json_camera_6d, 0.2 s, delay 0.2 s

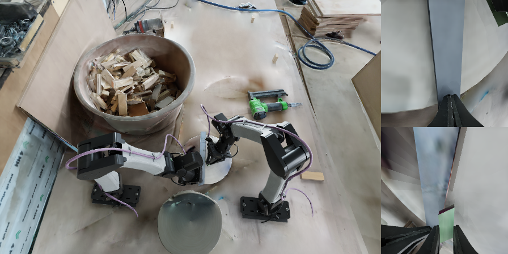R 85 157 937, -46 72 52, 86 20 48, 12. L 41 232 908, 54 46 70, 83 -19 -52, 0. Camera 937, 2 -49 -87
{"right": {"position": [0.085, 0.157, 0.937], "rotation": [-0.236, -0.665, 0.708, 0.856, 0.203, 0.475], "gripper": 0.012}, "left": {"position": [0.041, 0.232, 0.908], "rotation": [0.102, -0.868, 0.485, 0.832, -0.192, -0.520], "gripper": 0.000}}

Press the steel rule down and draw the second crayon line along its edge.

{"right": {"position": [0.083, 0.176, 0.925], "rotation": [-0.265, -0.662, 0.701, 0.849, 0.184, 0.495], "gripper": 0.000}, "left": {"position": [0.017, 0.240, 0.923], "rotation": [0.089, -0.862, 0.499, 0.885, -0.161, -0.437], "gripper": 0.000}}
